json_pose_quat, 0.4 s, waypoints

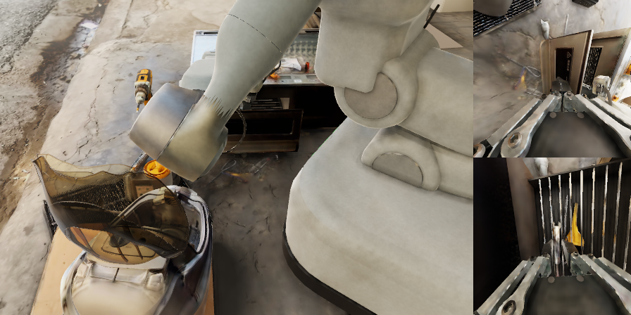R 365 -77 58, 6 26 -96, 61 -77 -17, 20. L 359 31 158, 33 -41 -85, 52 -67 53, 0. Camera -210 729 795, 45 -62 -65, -81 -58 0
{"right": {"position": [0.365, -0.077, 0.058], "rotation": [0.116, -0.938, -0.318, -0.070], "gripper": 0.020}, "left": {"position": [0.359, 0.031, 0.158], "rotation": [0.259, 0.908, 0.315, 0.092], "gripper": 0.000}}

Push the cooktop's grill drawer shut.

{"right": {"position": [0.367, -0.076, 0.060], "rotation": [0.117, -0.939, -0.316, -0.070], "gripper": 0.022}, "left": {"position": [0.361, 0.031, 0.160], "rotation": [0.260, 0.908, 0.315, 0.092]}}
